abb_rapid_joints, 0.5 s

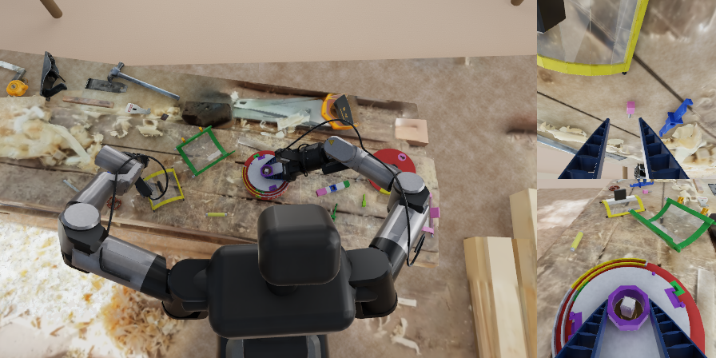R joints -64 -52 74 -79 41 -44 3, 398 6 71, -4 83 -56, 100 4 -1, 45. L joints -79 88 -100 -88 -98 -42 27, 438 497 61, 30 19 -93, -56 83 -1, 33. Camera -14 33 1271, 30 -2 -95, -5 -100 1
T_ROB_R: MoveAbsJ [-64.2,-52.4,73.8,-79.0,40.5,-43.5,2.7], vmax, fine, tool0;
T_ROB_R: g_MoveTo 44.6;
T_ROB_L: MoveAbsJ [-78.6,87.8,-100.2,-88.3,-98.3,-42.4,27.3], vmax, fine, tool0;
T_ROB_L: g_MoveTo 33.3;

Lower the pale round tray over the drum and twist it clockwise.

T_ROB_R: MoveAbsJ [-64.1,-51.6,74.3,-78.1,40.9,-43.4,2.1], vmax, fine, tool0;
T_ROB_R: g_MoveTo 0.0;
T_ROB_L: g_MoveTo 33.7;
